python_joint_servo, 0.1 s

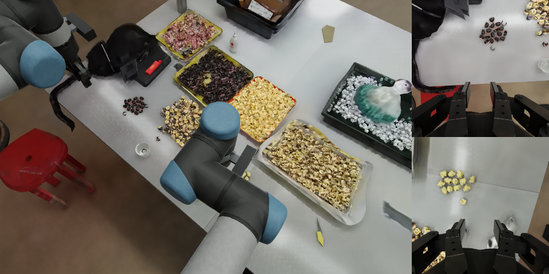R joints -174 -43 57 -105 -90 87, 776 -38 112, 1 0 -100, -99 -14 -1, 42. L joints -177 -56 65 -99 -90 6, 717 422 213, 0 0 -100, -6 -100 0, 30. Camera 561 -177 822, 35 29 -89, 64 -77 0
right.servo_j([-3.043, -0.744, 1.002, -1.835, -1.572, 1.527])
right.gripper.move(0.042)
left.servo_j([-3.094, -0.975, 1.137, -1.732, -1.569, 0.108])
left.gripper.move(0.030)

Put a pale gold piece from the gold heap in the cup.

right.servo_j([-3.057, -0.690, 0.880, -1.758, -1.570, 1.406])
